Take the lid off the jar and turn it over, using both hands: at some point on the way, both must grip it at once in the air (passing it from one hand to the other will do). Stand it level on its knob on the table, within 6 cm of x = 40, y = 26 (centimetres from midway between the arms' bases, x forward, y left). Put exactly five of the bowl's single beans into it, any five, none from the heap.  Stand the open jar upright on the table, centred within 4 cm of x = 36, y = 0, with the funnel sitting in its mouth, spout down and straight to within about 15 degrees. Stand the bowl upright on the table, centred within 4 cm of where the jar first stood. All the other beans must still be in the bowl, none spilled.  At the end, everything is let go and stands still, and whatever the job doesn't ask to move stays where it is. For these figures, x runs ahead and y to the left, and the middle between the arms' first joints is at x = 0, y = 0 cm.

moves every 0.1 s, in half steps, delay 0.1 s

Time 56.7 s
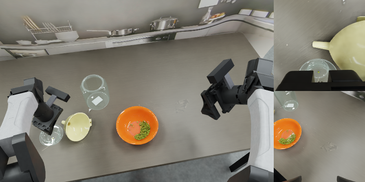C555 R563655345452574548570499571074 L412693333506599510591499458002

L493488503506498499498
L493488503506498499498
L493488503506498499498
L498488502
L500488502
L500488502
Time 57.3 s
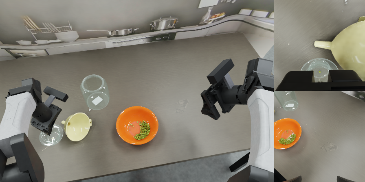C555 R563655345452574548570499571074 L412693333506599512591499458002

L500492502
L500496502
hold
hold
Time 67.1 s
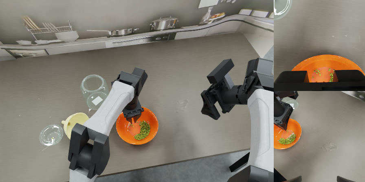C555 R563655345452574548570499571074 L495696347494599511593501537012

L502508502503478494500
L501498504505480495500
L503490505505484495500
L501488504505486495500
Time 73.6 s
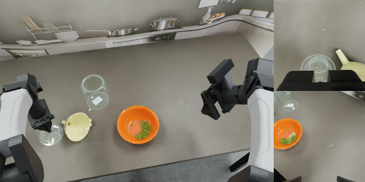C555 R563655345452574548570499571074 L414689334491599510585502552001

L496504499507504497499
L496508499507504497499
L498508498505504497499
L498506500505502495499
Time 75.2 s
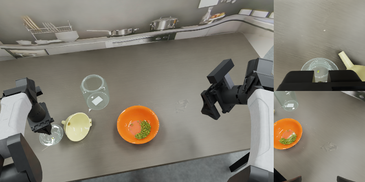C555 R563655345452574548570499571074 L412693334493599512586500551001

L500494502
hold
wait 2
L500508500
L498516502
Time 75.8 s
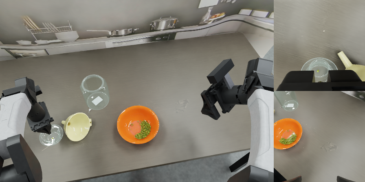C555 R563655345452574548570499571074 L412692334493599513586499551001

L500516500
L501518496
L501522496
L501526496
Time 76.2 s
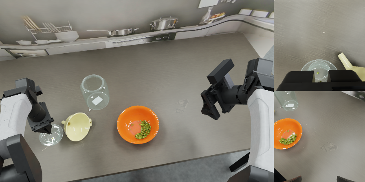C555 R563655345452574548570499571074 L412694334493599514586499551001

L501524496
L501524496
L501526496
L501524494
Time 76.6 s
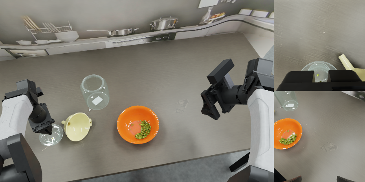C555 R563655345452574548570499571074 L412696335493599515586499551001

L501520494
L501516494
L501516496
L501516496
L501516496
L501516496
L501514496
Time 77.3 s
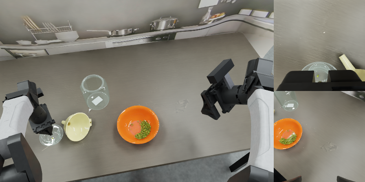C555 R563655345452574548570499571074 L412696334493599514586499551001

L501512496
L500512498
L500512498
L500510498
L500506498
hold
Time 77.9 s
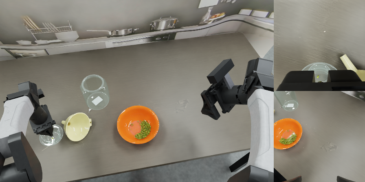C555 R563655345452574548570499571074 L412698334493599513586499551001

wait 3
L500500500500500500514
L500500500500500500510
L500500500500500500508
hold
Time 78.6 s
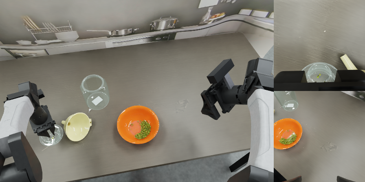C555 R563655345452574548570499571074 L412698334493599513586499551012

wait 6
L496482511506500503500
L492466521509500504500
L488430532515500507500
L486394544519500507500
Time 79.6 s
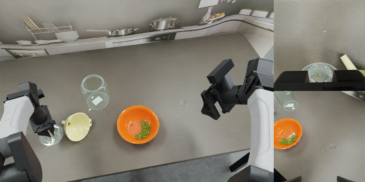C555 R563655345452574548570499571074 L412697334493599513586499551011

L497372542521502508500
L508366536517502507500
L542382516508502501500
L565394511506502499500
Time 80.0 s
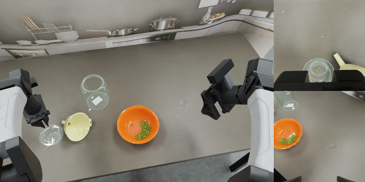C555 R563655345452574548570499571074 L411681337492598516586499551011

L589432503498502498500
L595456501496500497500
L592472496494496497500
L589480502496494499500
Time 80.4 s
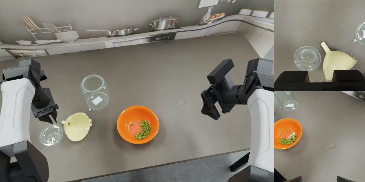C555 R563655345452574548570499571074 L424673336495599511588499548011

L588484509500494500500
L589488516502494502500
L589494516502492502500
L588500518502492502500
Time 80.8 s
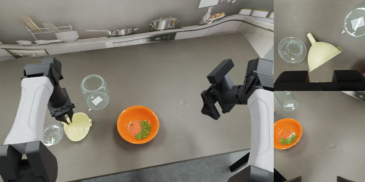C555 R563655345452574548570499571074 L439673336497600508588499548011

L588504520502492500500
L587506524502492500500
L589506528504492501500
L589504528506492501500
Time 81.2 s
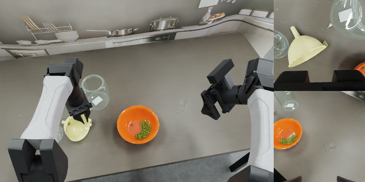C555 R563655345452574548570499571074 L453676338497600506587500549011

L562498519506494501500
L562496519506494501500
L571496521508494501500
L583500523506492501500
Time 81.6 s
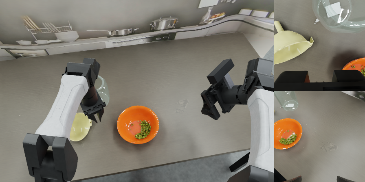C555 R563655345452574548570499571074 L463678340497600506587500550011

L578500516504494501500
L577504512504494501500
L578508508504492501500
L578510508502492500500
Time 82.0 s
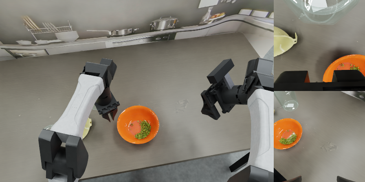C555 R563655345452574548570499571074 L476681342497600506586499551011

L570508504502494500500
L554514505502494500500
L539516507504494501500
L533516510506496499500
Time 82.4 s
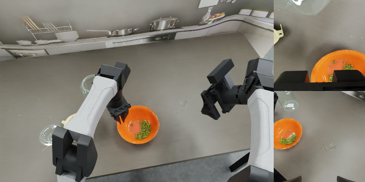C555 R563655345452574548570499571074 L485684342497600504585500552011

L530518505
L525518494
L523516494
L519516495
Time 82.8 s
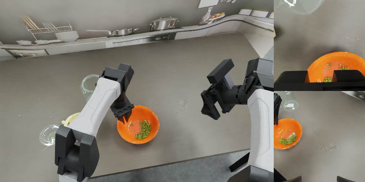C555 R563655345452574548570499571074 L488687344498600507585498553011

L517518497
L515520495
L517518495
L515512495
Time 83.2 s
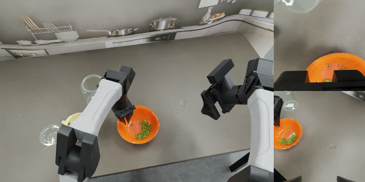C555 R563655345452574548570499571074 L489690344498600507585498553011

L513506494
L511504496
L511504496
L511502496
L509502497
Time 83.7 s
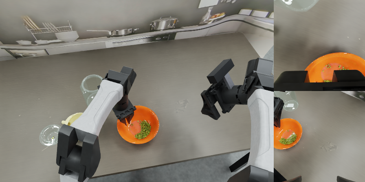C555 R563655345452574548570499571074 L490691344498600507585498553011

L506502499
hold
hold
hold
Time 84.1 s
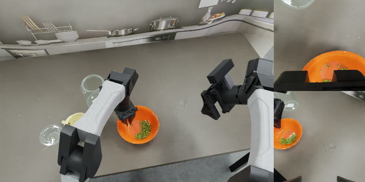C555 R563655345452574548570499571074 L491691343497600506585499553011

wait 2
L506510501500498500500
L510522500
L512536500500496500500
L507544495496494501500
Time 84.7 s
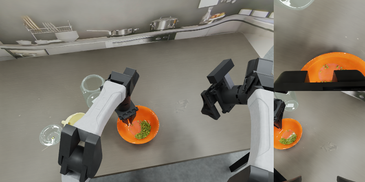C555 R563655345452574548570499571074 L492693344497600508584498554011

L503542494496494501500
L501536496498494502500
L501526496
L501522494
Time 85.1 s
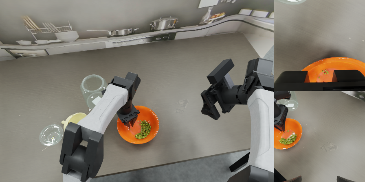C555 R563655345452574548570499571074 L493699344497600507583499556011

L501522496
L499522494498498500500
L497522495
L497518493496496499500
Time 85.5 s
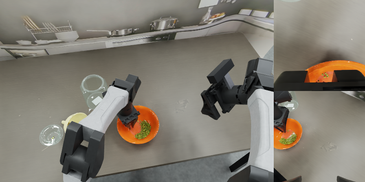C555 R563655345452574548570499571074 L493702344497600508582498557011

L499510496
L498508498
L498506498
L498504498
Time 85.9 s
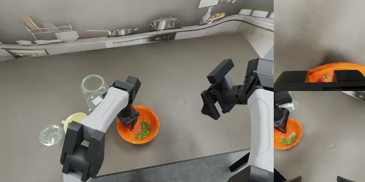C555 R563655345452574548570499571074 L493703344496600507582499558011

L498504498
L498504498
L498504498
L499504496
L500502498
L500500498
hold
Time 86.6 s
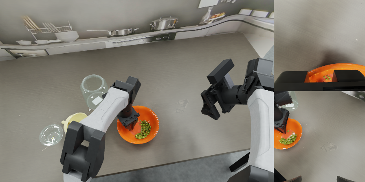C555 R563655345452574548570499571074 L493704343496600506582499558011

hold
L500500500500502500489
L500500500500500500489
hold
hold
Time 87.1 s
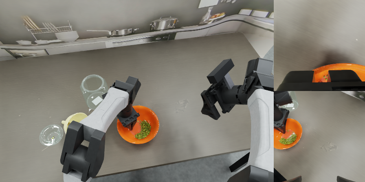C555 R563655345452574548570499571074 L493704343496600506582499558001

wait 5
L504482511506500499499
L508464522511500496499
L509434528513500494499
L510406534517500495499
L502386525517500495499
L488376508515500495499
L460382485509500497499
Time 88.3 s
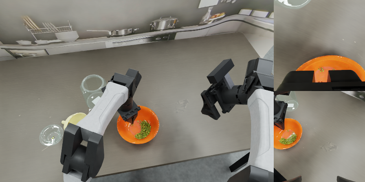C555 R563655345452574548570499571074 L494693346497600510582497558001

L437376477511498498499
L420382484514498498499
L411394486514500498499
L418420483510504500499
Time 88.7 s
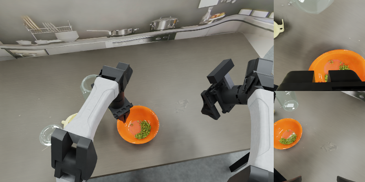C555 R563655345452574548570499571074 L485681342497600508580498560001

L416440483508506501499
L413446485508506503499
L413442487510506502499
L409438486512506502499
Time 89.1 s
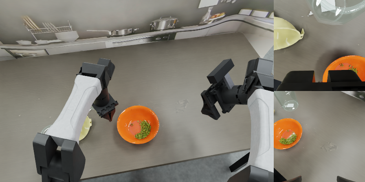C555 R563655345452574548570499571074 L472677341496600507579499561001

L407438484512506502499
L409442484511506504499
L409450484509506504499
L407458484507508505499
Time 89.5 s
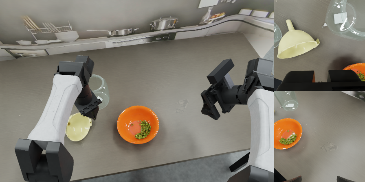C555 R563655345452574548570499571074 L458673340495599509579498562001

L410462482507508505499
L411472476505508505499
L411478472502508502499
L411482472502508502499
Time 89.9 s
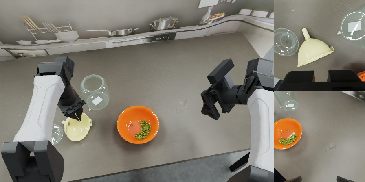C555 R563655345452574548570499571074 L444673338494600507579501562001

L436478481506508503499
L440490481506510503499
L438498483508510501499
L423502478508508501499
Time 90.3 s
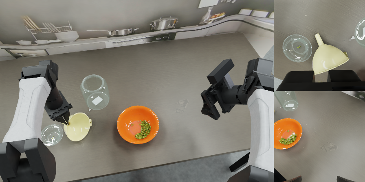C555 R563655345452574548570499571074 L433677336494600504579502561001

L436490481508506503499
L443492490511508504499
L445502498515510505499
L444508496515508505499
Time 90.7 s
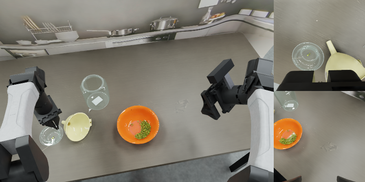C555 R563655345452574548570499571074 L422683334494600505580502561001

L448500493511506504499
L462494495511506506499
L476494500511506506499
L482496497509506504499
